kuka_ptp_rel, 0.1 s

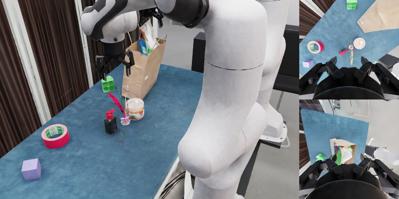R joints -3 7 -6 -103 -3 96 30, 527 -348 320, -25 -3 -97, -96 -11 25, 85. L joints -19 3 -8 -122 1 125 -33, 490 7 243, -1 0 -100, -63 -78 0, 85. Camera -86 735 764, 42 -71 -57, -87 -49 -2

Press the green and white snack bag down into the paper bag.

R: PTP_REL {A1 0.07, A2 0.94, A3 0.00, A4 1.17, A5 0.11, A6 -0.23, A7 0.04}
R: GRIP(85.0)
L: GRIP(85.0)
